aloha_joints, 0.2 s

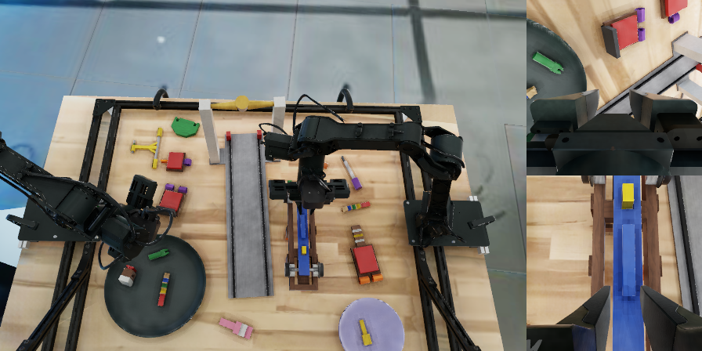R joints -14 109 86 -74 -28 -109, 5 -121 121, -49 0 -87, -1 100 0, 20. L joints -22 65 51 -65 -27 -2, -29 247 155, 31 -36 -88, 84 -32 43, 34. Camera -307 -1 1037, 40 -1 -92, 1 -100 2
[-0.392, 1.135, 0.886, -1.131, -0.474, -0.039, 0.42, -0.252, 1.907, 1.507, -1.293, -0.485, -1.898, 0.25]

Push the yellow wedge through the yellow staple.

[-0.392, 1.135, 0.886, -1.131, -0.474, -0.039, 0.42, -0.178, 1.785, 1.445, -1.293, -0.422, -1.794, 0.27]
